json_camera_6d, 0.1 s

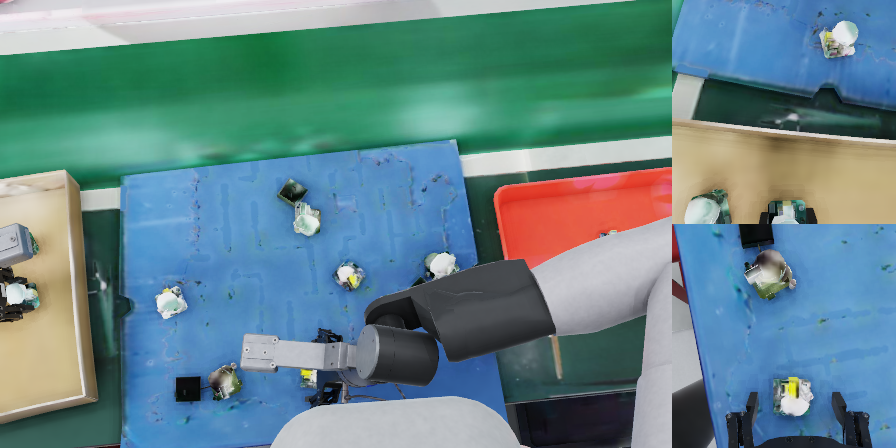R -28 206 1031, -35 25 90, 11 -95 31, 70. L -459 103 1068, 33 18 93, 30 91 -29, 36. Camera 1085, 0 -31 -95
{"right": {"position": [-0.028, 0.206, 1.031], "rotation": [-0.932, -0.204, -0.300, 0.109, -0.946, 0.305], "gripper": 0.070}, "left": {"position": [-0.459, 0.103, 1.068], "rotation": [0.893, -0.376, -0.246, 0.303, 0.908, -0.289], "gripper": 0.036}}

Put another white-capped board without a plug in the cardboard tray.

{"right": {"position": [-0.028, 0.210, 1.041], "rotation": [-0.933, -0.204, -0.297, 0.108, -0.945, 0.309], "gripper": 0.066}, "left": {"position": [-0.459, 0.108, 1.079], "rotation": [0.894, -0.378, -0.243, 0.303, 0.906, -0.295], "gripper": 0.000}}
